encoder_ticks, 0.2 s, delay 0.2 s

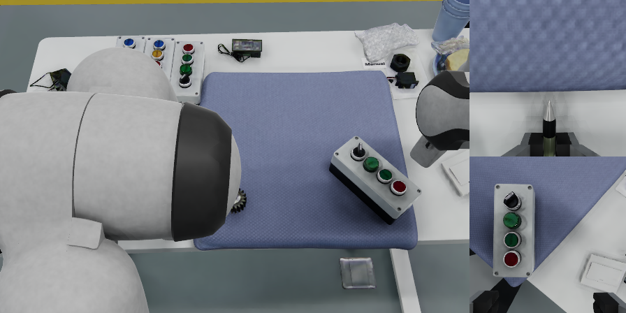R joints -10 -3 8 -143 1 140 4, 463 -263 221, 0 0 -100, 62 -78 0, 77. L joints -13 28 10 -141 23 167 110, 458 231 26, 1 17 -99, -100 2 -1, 9. Camera 37 116 901, 52 -2 -86, -3 -100 0
1935,2014,2144,420,2056,3642,2095,77,1902,2361,2167,444,2304,3949,3304,9

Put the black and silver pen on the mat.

1935,2014,2144,420,2056,3642,2095,78,1861,2256,2081,507,2249,3755,3259,0
